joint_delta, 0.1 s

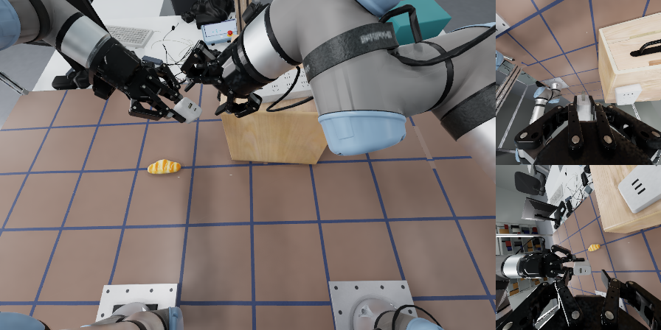R joints 109 -90 88 -119 -57 48, 477 75 478, 23 66 -71, -25 -67 -70, 70. L joints -81 -99 -74 -123 51 -53, 489 137 426, -24 -66 -71, 94 -34 0, 29. Camera 177 -21 796, 43 3 -90, -2 -100 -5

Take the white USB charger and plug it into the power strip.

R502501502497500502501 L500498501500499499471
